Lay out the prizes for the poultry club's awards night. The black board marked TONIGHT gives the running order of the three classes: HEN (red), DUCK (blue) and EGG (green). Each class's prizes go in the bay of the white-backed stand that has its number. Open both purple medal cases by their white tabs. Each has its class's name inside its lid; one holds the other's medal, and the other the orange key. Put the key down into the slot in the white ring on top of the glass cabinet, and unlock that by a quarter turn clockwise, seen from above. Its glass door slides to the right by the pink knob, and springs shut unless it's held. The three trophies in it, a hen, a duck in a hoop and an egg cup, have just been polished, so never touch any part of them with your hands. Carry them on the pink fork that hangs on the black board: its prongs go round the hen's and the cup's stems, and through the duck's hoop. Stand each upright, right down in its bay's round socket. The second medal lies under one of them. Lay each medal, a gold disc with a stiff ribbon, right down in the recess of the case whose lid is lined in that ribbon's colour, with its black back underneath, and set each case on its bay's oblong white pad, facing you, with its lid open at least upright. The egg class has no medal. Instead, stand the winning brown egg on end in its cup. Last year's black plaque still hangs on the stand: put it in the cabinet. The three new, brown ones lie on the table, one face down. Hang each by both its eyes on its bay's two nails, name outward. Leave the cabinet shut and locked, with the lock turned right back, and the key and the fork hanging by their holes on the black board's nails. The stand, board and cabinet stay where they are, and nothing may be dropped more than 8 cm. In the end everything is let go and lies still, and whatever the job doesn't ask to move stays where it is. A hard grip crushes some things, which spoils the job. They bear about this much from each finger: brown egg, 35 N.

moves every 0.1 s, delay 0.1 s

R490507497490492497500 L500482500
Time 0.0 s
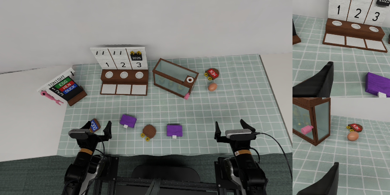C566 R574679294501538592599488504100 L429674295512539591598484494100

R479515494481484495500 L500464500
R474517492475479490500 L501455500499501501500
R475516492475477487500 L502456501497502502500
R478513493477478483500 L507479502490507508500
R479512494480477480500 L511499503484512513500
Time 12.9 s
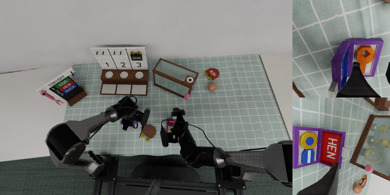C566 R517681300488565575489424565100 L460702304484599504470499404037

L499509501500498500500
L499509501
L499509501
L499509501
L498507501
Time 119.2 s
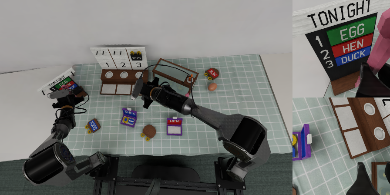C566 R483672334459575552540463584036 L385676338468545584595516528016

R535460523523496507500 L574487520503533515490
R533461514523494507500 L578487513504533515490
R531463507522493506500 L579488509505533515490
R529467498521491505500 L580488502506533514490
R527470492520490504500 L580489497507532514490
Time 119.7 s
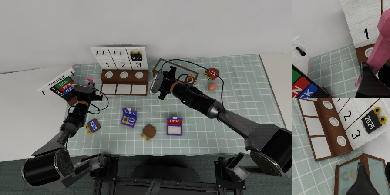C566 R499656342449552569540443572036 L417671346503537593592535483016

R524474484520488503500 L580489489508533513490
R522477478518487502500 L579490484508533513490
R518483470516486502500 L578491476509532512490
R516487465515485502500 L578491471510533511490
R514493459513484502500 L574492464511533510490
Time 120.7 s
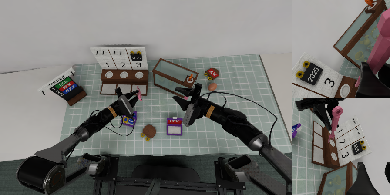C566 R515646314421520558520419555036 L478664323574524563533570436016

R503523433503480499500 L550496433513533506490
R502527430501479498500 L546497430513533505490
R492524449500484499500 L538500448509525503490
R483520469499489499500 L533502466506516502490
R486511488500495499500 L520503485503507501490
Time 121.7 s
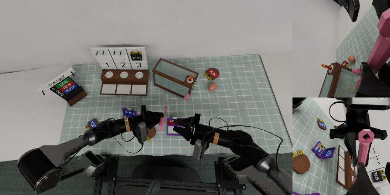C566 R512655286408518534503415553036 L502662295595520526497583444016

R499504503 L500503503
R499504502 L500503503
R499504502 L499503502
R499504502 L499503502
R499504502 L499502502
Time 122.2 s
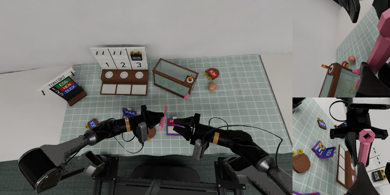C566 R512655286408518534503415553036 L502662296595520526498583444016

R499504502 L499502502
R499503502 L499502502
R499503502 L499503502
R499502501 L499503502
R499502501 L499502502
R499502501 L499502501
R500502501 L499502501
R500502501 L499502501
R499502501 L499502501
R499502501 L499502501
R499502501 L499502501
R499502501 L499501501
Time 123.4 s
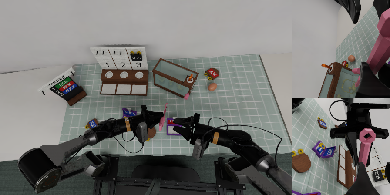C566 R512656287408518534503416554036 L502663296594521526497583444016

R499502501
hold
hold
hold
hold
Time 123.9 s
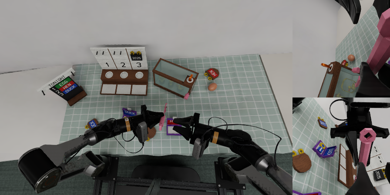C566 R512656287408519534503416555036 L502663296594521526497583444016

hold
R493502502
R488503504
R486504507
R491501508
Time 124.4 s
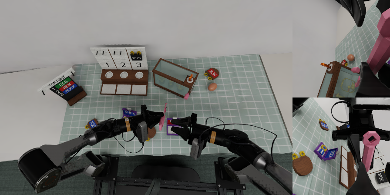C566 R509657287407519532502417556036 L502663296594521526498582443016

R492499507
R492499506500501500500
R492499506
R492499507
R492499506
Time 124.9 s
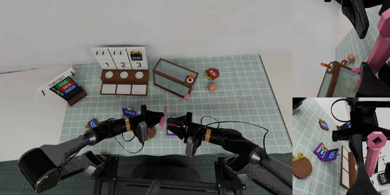C566 R506659288408520533502418557036 L502663296594521526498582443016

R491499506
R494499505
R497498504
R499497503
R499497502
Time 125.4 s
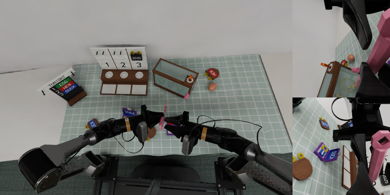C566 R504660290408521533502418557036 L502663296594521526498582443016

R499497502
R499497502
R499497503
R499497503
R499497503
R499497502
R500497502
R500497502
R500497502
R500497501
R500498501
R500498501
R500498501
R500498501
R500498501
R500498501
R500498501
R500498501
R500498501
R500498501
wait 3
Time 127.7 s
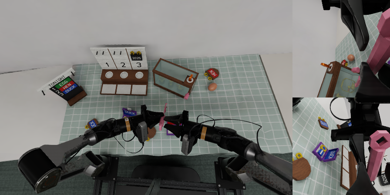C566 R503660290408521533502418557036 L502663296594521526498582443016

hold
R498499500
R496499501
R495499501
R494500502
R494501503
R494501504
R495501503
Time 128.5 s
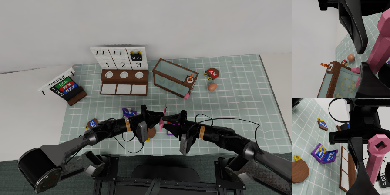C566 R501659291408520533502417556036 L502663296594521526498582443016

R497502502
R499502502
R499502502
R500502501
R500502501
R500502501
R500502501
R500502501
R500502501
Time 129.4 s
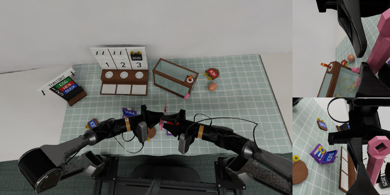C566 R500659291408520533502417556036 L502663296594521526498582443016

hold
hold
R500501501500500500464
R500501501500500500464
R499501500500500500480
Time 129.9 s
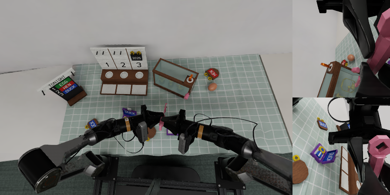C566 R500659291408521533502417556019 L502663296594521526498582443016

R499500500501500500484
R500500500501500500485
R500500501500500500485
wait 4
L500501500500500500521
L500501500500500500521
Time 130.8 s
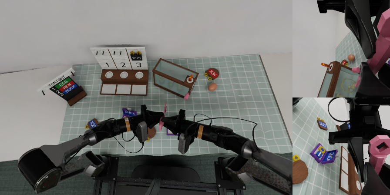C566 R500659291408521533502417556016 L502663296594521527498582443018

L500501500500500500516
hold
hold
hold
hold
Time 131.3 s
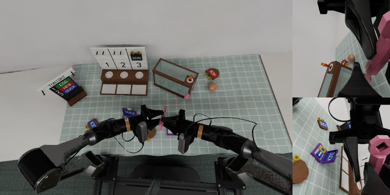C566 R500659291408521533502417556016 L502663296594521527497583444036

hold
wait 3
L485497495
L469494490
L458490498500496500500
L457487505500492501500
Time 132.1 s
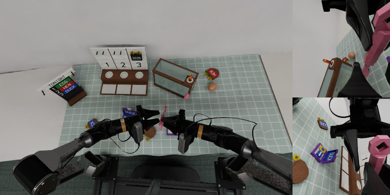C566 R500659291408521533502417556016 L496662296594521528499583444036

R511498496 L459484530500480501500
R521497493 L460482550499470501500
R526506498500505495490 L457482561498464500500
R526519503499510489490 L452479563496461499500
R529535512496517480490 L448479555494462497500
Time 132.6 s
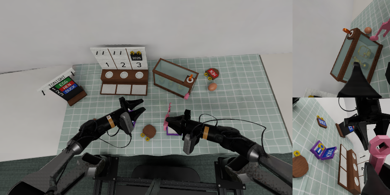C566 R506658291409522536502417555016 L480656310580522556515582445036

R534548517494522474490 L445480547492462495500
R537554513491522470490 L444483537490464493500
R539556508489520469490 L443486529489465492500
R538555500486517467490 L446490519487468491500
R535552496484514466490 L447492512485469490500
